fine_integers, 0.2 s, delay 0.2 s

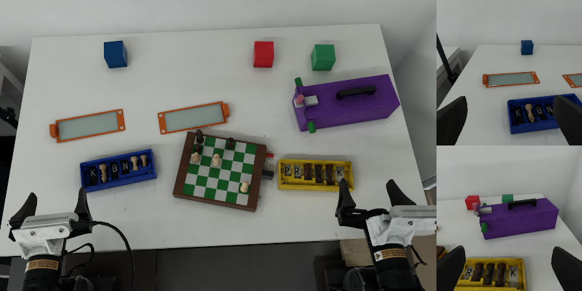R 181 -297 155, 97 -2 -25, -4 -100 -8, 89. L 178 311 152, 96 8 -28, 8 -100 -3, 89. Camera 0 -1 853, 37 -1 -93, -3 -100 0
18104,-29748,15481,-24484,1280,-18962,8860,17792,31087,15182,-24523,-647,-18452,8860

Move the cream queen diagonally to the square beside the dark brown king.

18394,-28204,15322,-25646,-1238,-17753,3305,18963,30680,14952,-26603,-1266,-16822,3289
